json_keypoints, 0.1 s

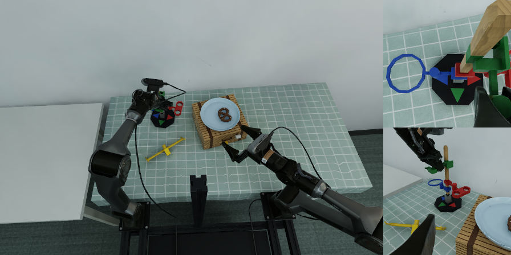R 204 -115 264, 75 64 -13, 64 -76 -8, 100. L 430 171 199, 56 -11 -82, -24 -97 -3, 17. Camera -155 49 981, 50 -1 -87, -7 -100 -2
{"right": {"points": [113.8, -192.7, 278.7, 166.0, -69.5, 268.6, 242.6, -161.0, 258.7]}, "left": {"points": [363.5, 184.5, 297.8, 425.6, 152.7, 198.5, 434.6, 188.7, 199.5]}}

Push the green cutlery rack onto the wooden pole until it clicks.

{"right": {"points": [113.6, -192.6, 278.6, 165.8, -69.5, 268.6, 242.4, -161.0, 258.6]}, "left": {"points": [363.5, 194.9, 297.8, 427.8, 171.2, 198.8, 432.7, 190.6, 199.3]}}
